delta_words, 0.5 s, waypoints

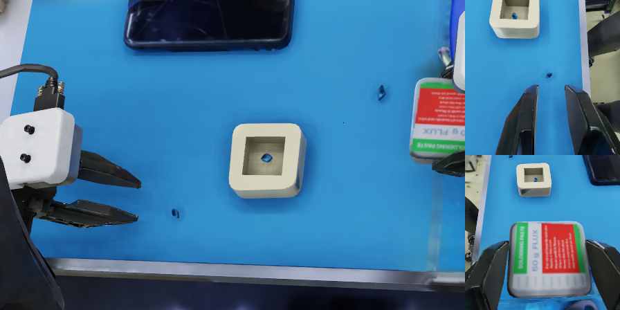R -25 629 266, -80 58 14, 17 0 98, 60. L -275 668 245, 71 70 -7, -10 0 -100, 22. Camera 708, -25 90 37, 96 27 0

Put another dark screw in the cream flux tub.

R right 0 tipaway 0 close 40 L right 19 down 32 near 5 tipaway 0 open 1
